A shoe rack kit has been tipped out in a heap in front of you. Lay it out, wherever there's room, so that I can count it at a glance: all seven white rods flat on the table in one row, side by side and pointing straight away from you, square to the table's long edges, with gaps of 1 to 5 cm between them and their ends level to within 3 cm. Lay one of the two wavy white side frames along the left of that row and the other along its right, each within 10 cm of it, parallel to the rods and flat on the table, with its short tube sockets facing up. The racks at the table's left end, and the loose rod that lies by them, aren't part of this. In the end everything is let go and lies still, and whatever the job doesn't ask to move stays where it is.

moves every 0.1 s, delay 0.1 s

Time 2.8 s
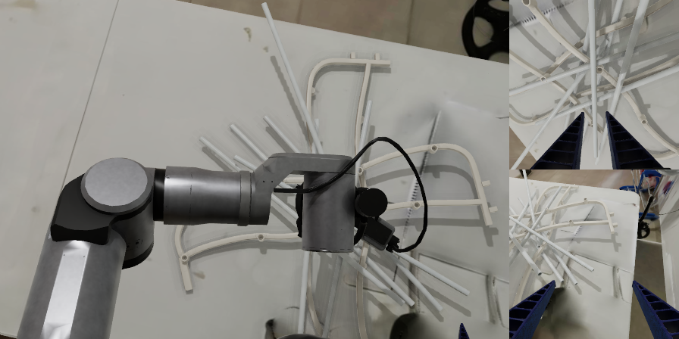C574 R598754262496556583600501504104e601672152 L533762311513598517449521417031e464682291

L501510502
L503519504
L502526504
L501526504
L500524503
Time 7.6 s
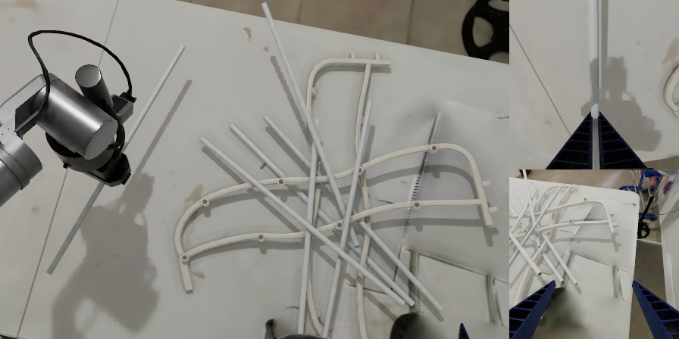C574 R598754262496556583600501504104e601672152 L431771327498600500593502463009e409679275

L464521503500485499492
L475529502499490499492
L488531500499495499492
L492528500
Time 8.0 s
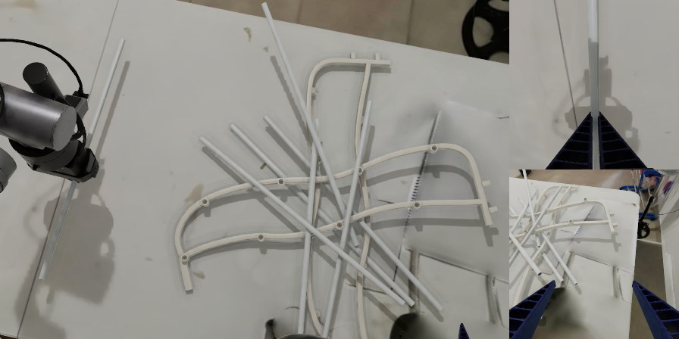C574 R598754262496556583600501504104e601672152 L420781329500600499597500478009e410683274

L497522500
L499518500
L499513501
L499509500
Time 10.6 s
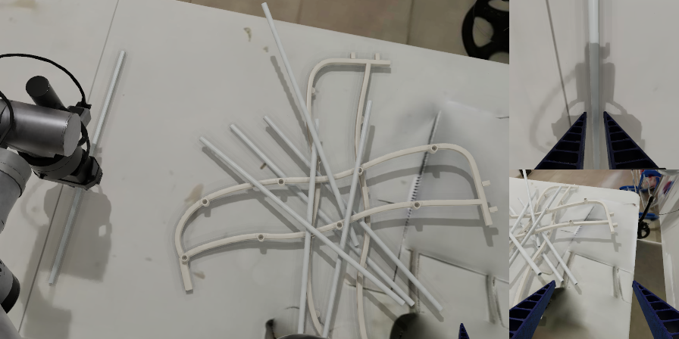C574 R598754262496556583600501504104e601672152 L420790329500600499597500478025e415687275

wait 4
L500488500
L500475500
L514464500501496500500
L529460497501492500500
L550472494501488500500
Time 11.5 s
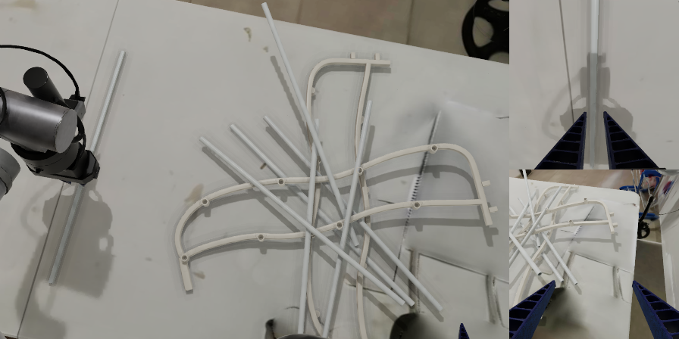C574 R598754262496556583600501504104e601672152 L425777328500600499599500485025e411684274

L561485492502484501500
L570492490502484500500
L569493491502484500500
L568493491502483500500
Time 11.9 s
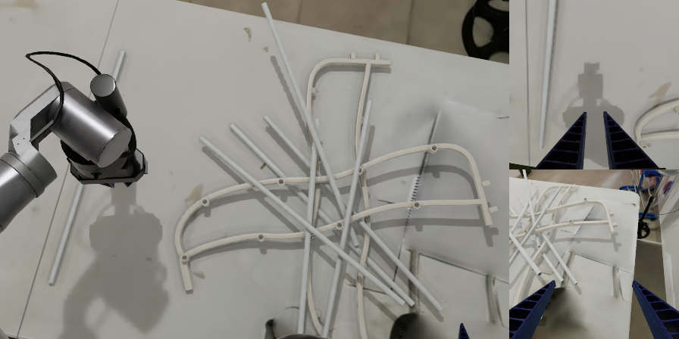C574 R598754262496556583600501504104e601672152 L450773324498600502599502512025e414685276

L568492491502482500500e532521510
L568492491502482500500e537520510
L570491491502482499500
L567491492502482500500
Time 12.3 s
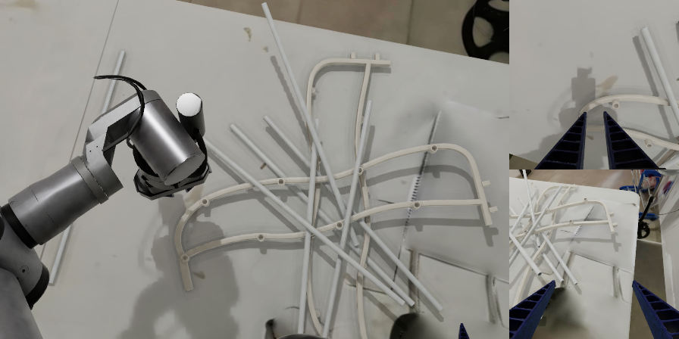C574 R598754262496556583600501504104e601672152 L476770320497600504592502540025e429692280

L567492491501482500500
L566492491501482500500
L565492491502482501500
L557493492502485501505
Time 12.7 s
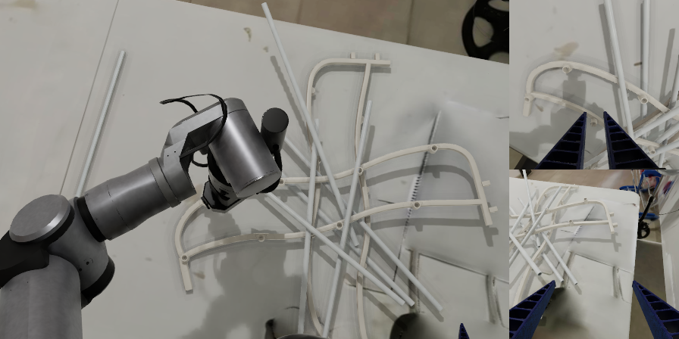C574 R598754262496556583600501504104e601672152 L503767316495600504577501564025e447694283

L549494493501488500505e542490507
L534496496501490501500e529487507
L525497498501494501500
L513499499
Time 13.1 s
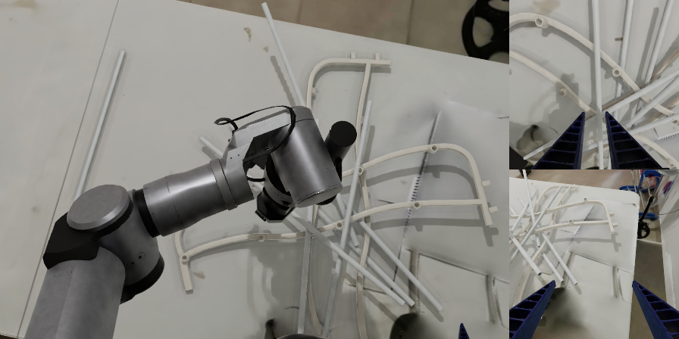C574 R598754262496556583600501504104e601672152 L519765313494600505567501574029e461692285

L505499500
hold
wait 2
L502510500
L502520500501499500500
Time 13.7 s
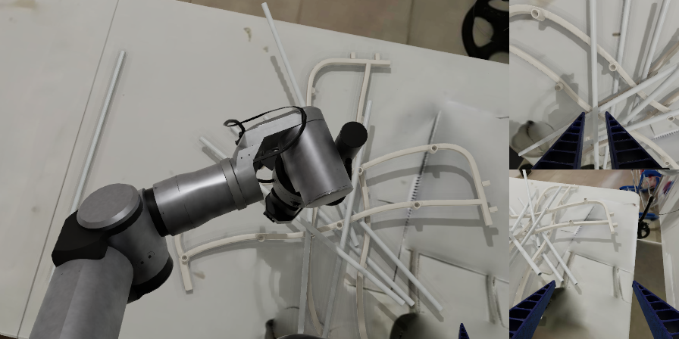C574 R598754262496556583600501504104e601672152 L520766314494600505566500575029e464693285

L500527499
L499528499
L498525500e502502498
L498522500e502501499
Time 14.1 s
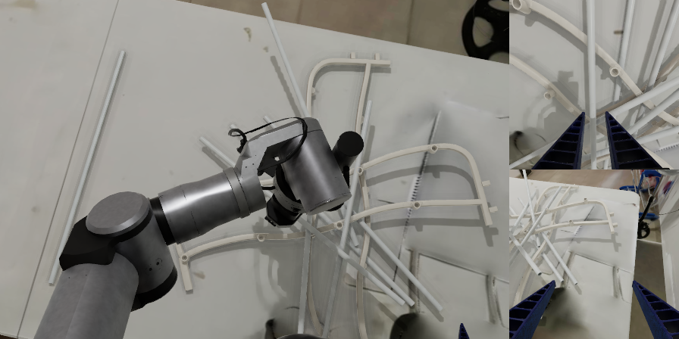C574 R598754262496556583600501504104e601672152 L521776313494600505566500575029e465695283

L498516502
L499513501
L499510499
L498508499
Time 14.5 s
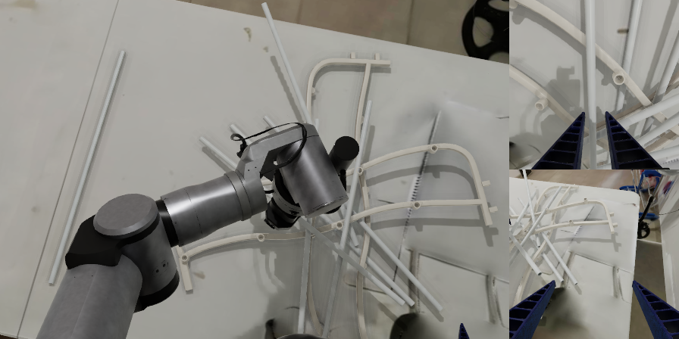C574 R598754262496556583600501504104e601672152 L520781314494600505566500575029e467695282

L500504499500501500471
L501502499500501500471
L501501499500500500483
L500501499500500500492
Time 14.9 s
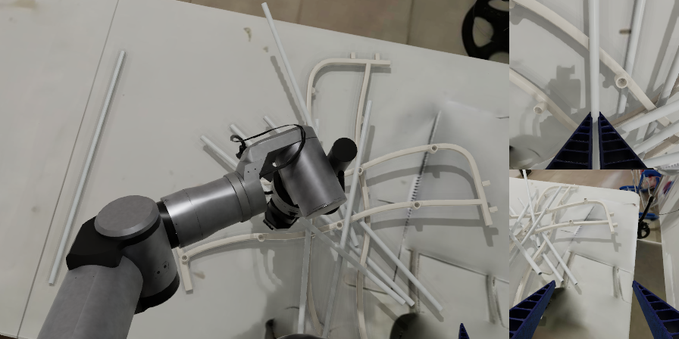C574 R598754262496556583600501504104e601672152 L520782314494600505566500575009e467695282

L500501499500500500492
L500501499500500500492
L500488500
L500475500
L501463502
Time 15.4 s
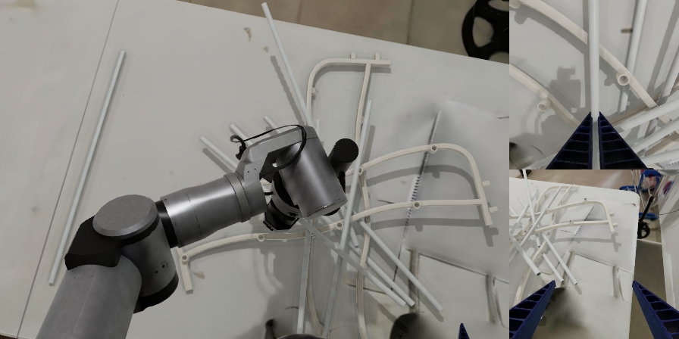C574 R598754262496556583600501504104e601672152 L519778313493600505566501575009e465694283

L502458501
L502457501e490480514
L502458502e492478515
L500466503
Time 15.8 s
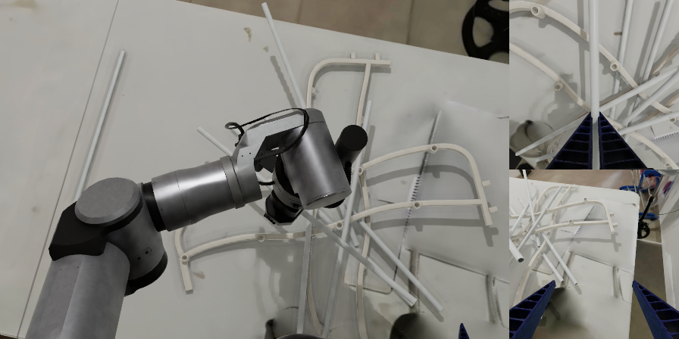C574 R598754262496556583600501504104e601672152 L519761313494600505566501575009e462689287

L501474501
L501486501
L501495502
Le498496502
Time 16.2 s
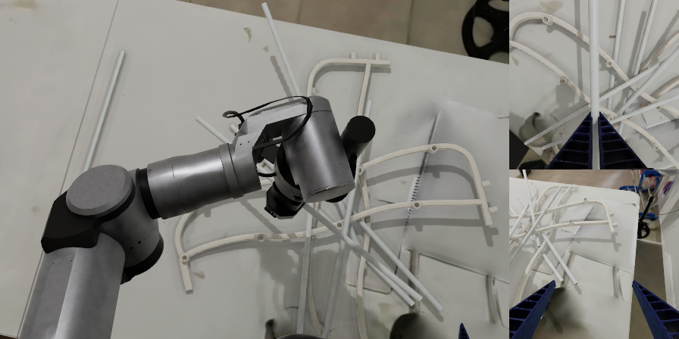C574 R598754262496556583600501504104e601672152 L520755313494600505566500575009e462685290

Le498496502
L499499502
hold
hold
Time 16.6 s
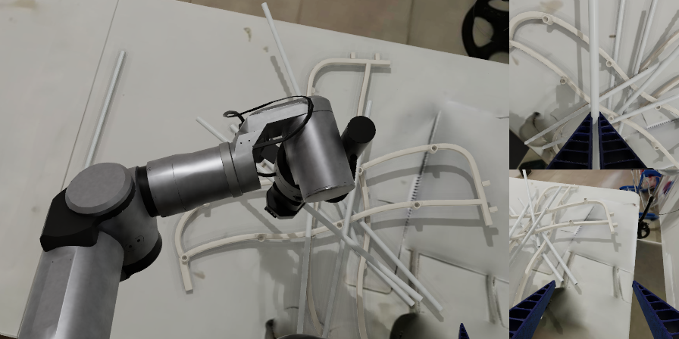C574 R598754262496556583600501504104e601672152 L520755314494600505566500575009e459684290

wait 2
L488503504501504500492
L477506508501508500492
L460511512501512501492
L452513513501516500492
L443515516501518501492e450494497
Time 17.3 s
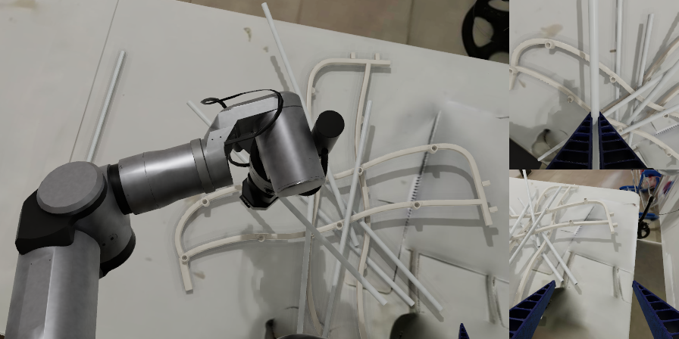C574 R598754262496556583600501504104e601672152 L506758319495600509578498563009e448683290

L441516516501520501492e451493494
L438516518502520501492
L439517517501520501492
L439516517501520501492
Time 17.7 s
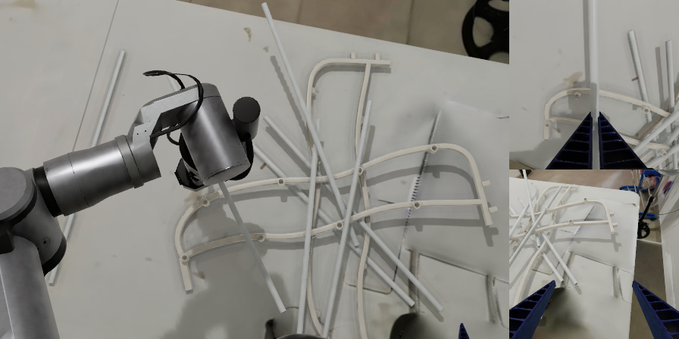C574 R598754262496556583600501504104e601672152 L481764327497599512593498536009e429681287

L439516517501519501492
L439516517501519501492
L441516517501518501492
L444515516502516501492e481502486
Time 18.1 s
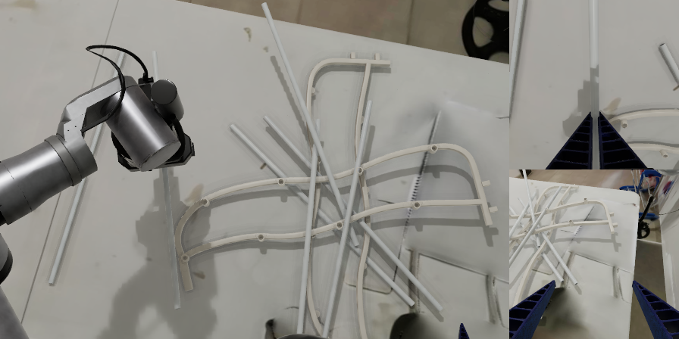C574 R598754262496556583600501504104e601672152 L458770335501599514600498506009e417678282

L448513515502515501492e486504487
L454513513501513500492
L458513513501511501492
L466518510501508501492
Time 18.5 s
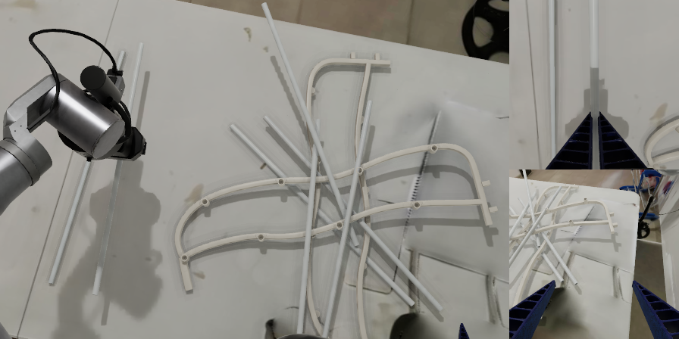C574 R598754262496556583600501504104e601672152 L439775341503599516599499485009e413679278

L475523507500506500492
L487527502500504500492
L493526501
L498522499
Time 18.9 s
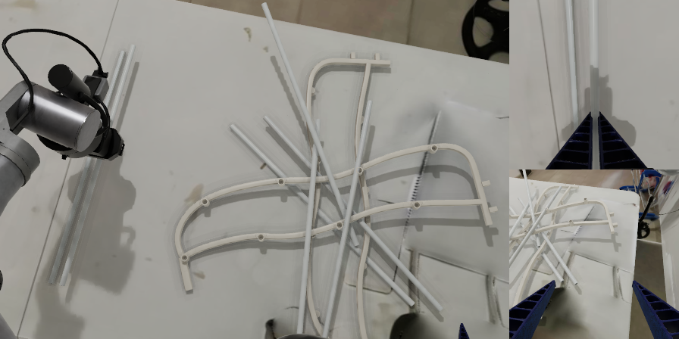C574 R598754262496556583600501504104e601672152 L432785344504598518598500479009e415683278

L499518499
L500513499
L501509499
L501504499500501500517
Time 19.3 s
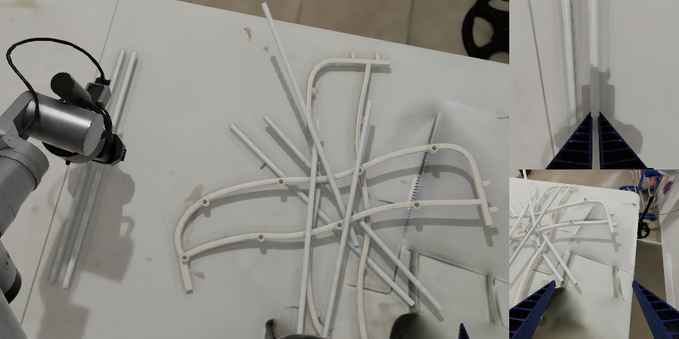C574 R598754262496556583600501504104e601672152 L431790343503598517598500479009e419686279

L501502499500501500517
L501501499499501500514
hold
L502501499
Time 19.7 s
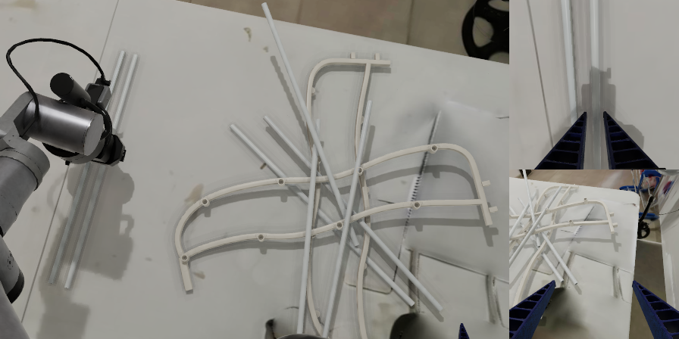C574 R598754262496556583600501504104e601672152 L431790343503599517598500479025e419687279

L502501499
L502501499
L502501499
L502501499
L502501499
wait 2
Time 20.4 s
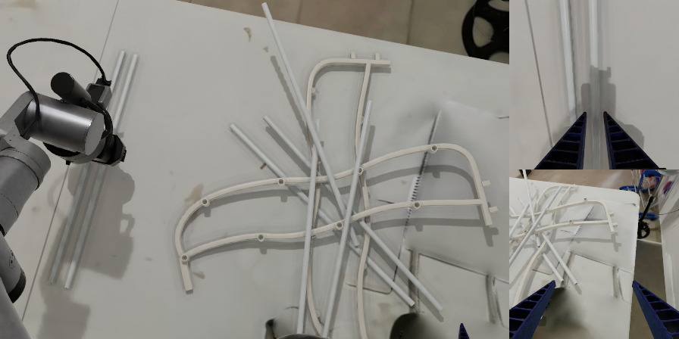C574 R598754262496556583600501504104e601672152 L431790343504599516598500478025e418686279

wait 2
L501487500
L501475500
L512464495501500499500
L527461489
L547474480501502497500
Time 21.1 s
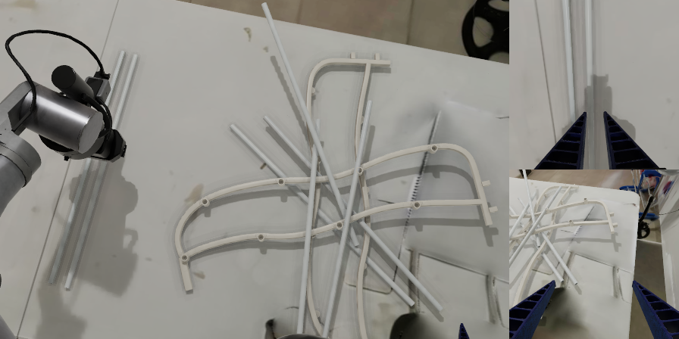C574 R598754262496556583600501504104e601672152 L436778341504599517598499480025e413681278

L559487476501502496500
L563494471501502496500
L562495471501502496500
L564495470500502496500e512518500
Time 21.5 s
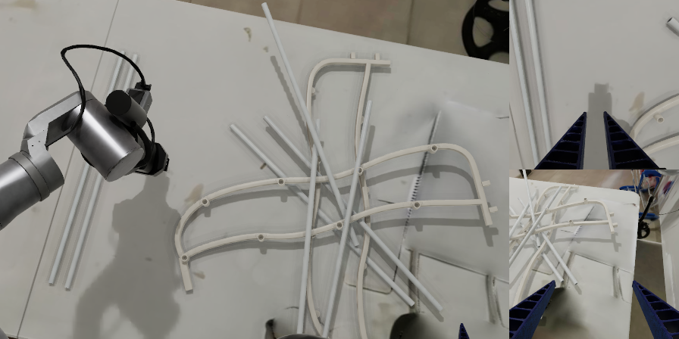C574 R598754262496556583600501504104e601672152 L460773331510598519598494479025e413681277

L563494472500501496500e517521501
L564493473501501495500
L562494473501501496500
L563494473501501496500
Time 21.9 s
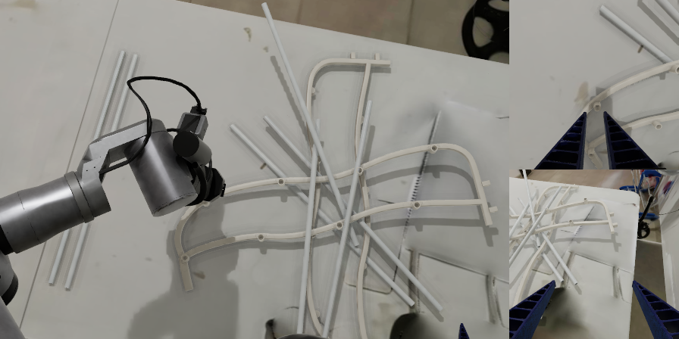C574 R598754262496556583600501504104e601672152 L486771320515597519597490478025e421688278

L563493473501501496500
L562493473501501496500
L562494473501501496500
L561494473501501496500e544521498
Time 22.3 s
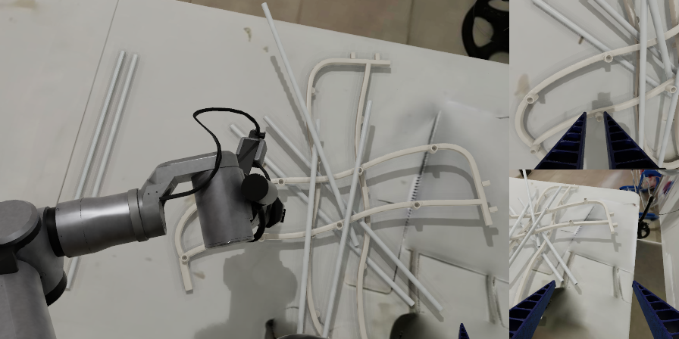C574 R598754262496556583600501504104e601672152 L511769309520596520596484478025e435695280

L561494473501501496500e547520495
L553495477500500497505
L545496481500500498505
L533497487
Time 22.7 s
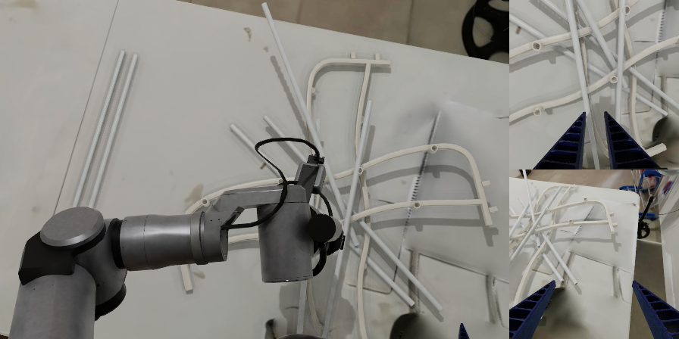C574 R598754262496556583600501504104e601672152 L533766299525595521595480477029e451700279

L524498490501500498500
L510499497
L503500498
hold
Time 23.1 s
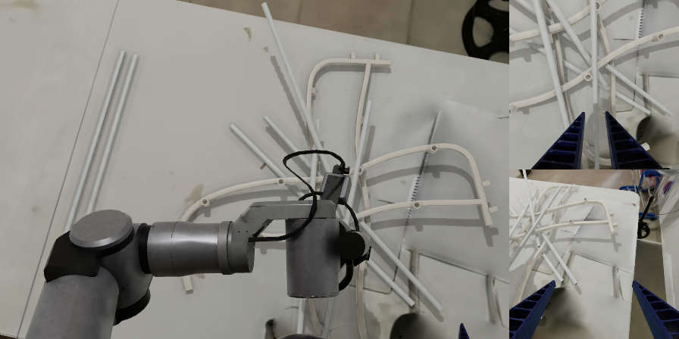C574 R598754262496556583600501504104e601672152 L539766296526594521595479477029e457701278

hold
L502510502
L505519504
L505525504
L505526505
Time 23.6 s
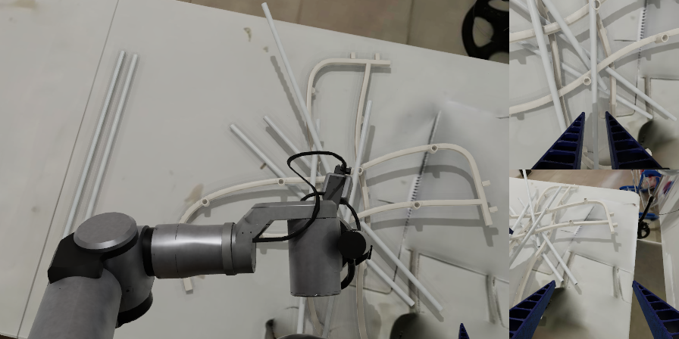C574 R598754262496556583600501504104e601672152 L542772298527594522595478477029e459702277

L504523505
L503521504
L503516503
L502514502e506497502
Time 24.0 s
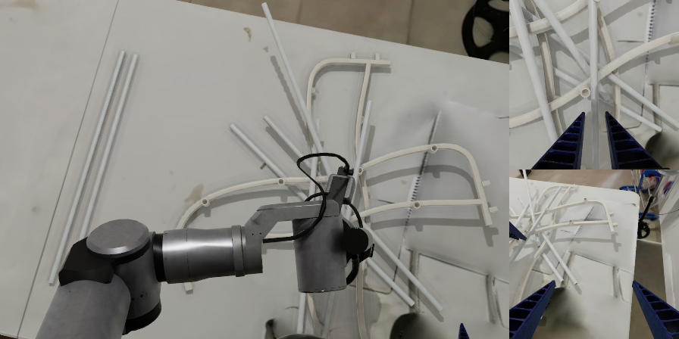C574 R598754262496556583600501504104e601672152 L543780299526594522595479477029e462703276

L502509502e505496504
L500506503
L500503502500500501471
L500501500500500500471
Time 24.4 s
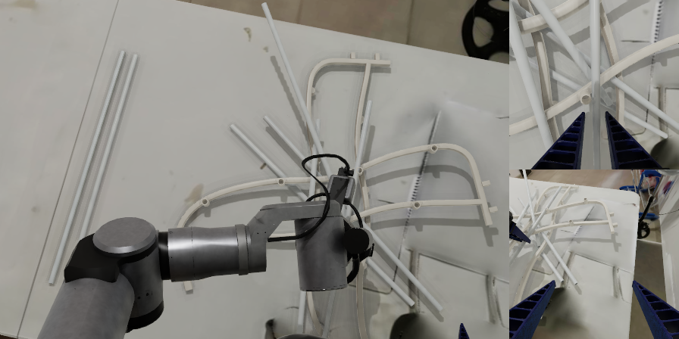C574 R598754262496556583600501504104e601672152 L544782300526594522595479477017e463703276

L500500500500500500483
L499501500500500500492
L499501500500500500492
L499501500500500500492
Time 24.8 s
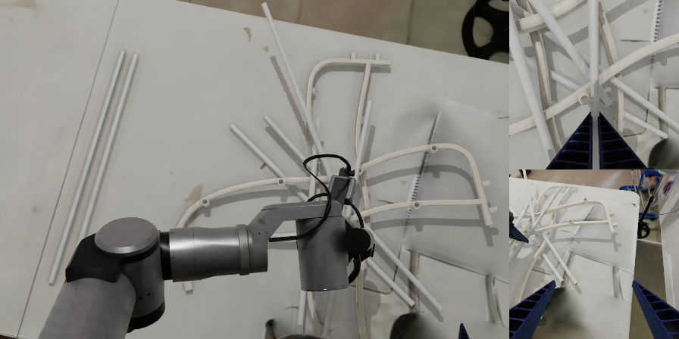C574 R598754262496556583600501504104e601672152 L544782300526594522595479477009e463702277

L499488500
L499475500
L501463502
L501458502
L501457502
